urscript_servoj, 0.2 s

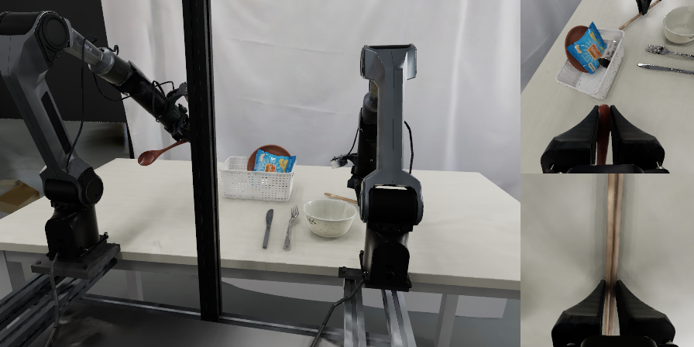R joints 0 117 -70 2 48 -59, 362 -304 21, -1 0 -100, 83 -56 -1, 12. L joints -8 75 -45 -49 40 97, 300 143 196, 44 -54 -72, -89 -36 -27, 11. Camera -616 -167 413, 94 14 -31, 15 -99 0
servoj([0.0027, 2.0426, -1.2174, 0.0319, 0.8379, -1.0326]) # right
rq_move(224) # right
servoj([-0.1358, 1.3080, -0.7796, -0.8539, 0.7012, 1.7013]) # left
rq_move(227) # left

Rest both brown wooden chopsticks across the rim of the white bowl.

servoj([-0.0016, 1.9741, -1.2555, 0.0226, 0.9377, -1.0195]) # right
rq_move(255) # right
rq_move(255) # left
